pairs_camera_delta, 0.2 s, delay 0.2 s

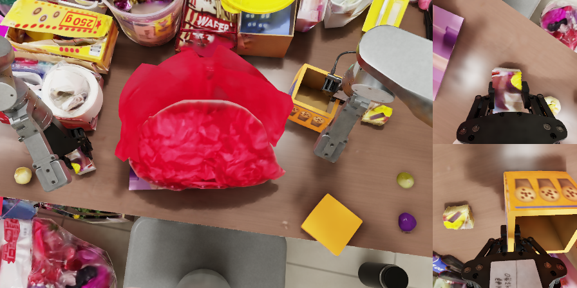R 239 -89 828, 5 7 100, -92 -39 7, 9. L -276 27 842, 22 49 84, -89 45 -3, 35. Camera 865, 2 -23 -97

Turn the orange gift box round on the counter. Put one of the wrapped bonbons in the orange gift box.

R: position x=-2 y=-2 z=-8 rotation rx=-0.1 ry=+0.0 rz=-0.1 grip=-9 | L: position x=+1 y=+0 z=+0 rotation rx=+0.0 ry=+0.1 rz=+0.0 grip=-8
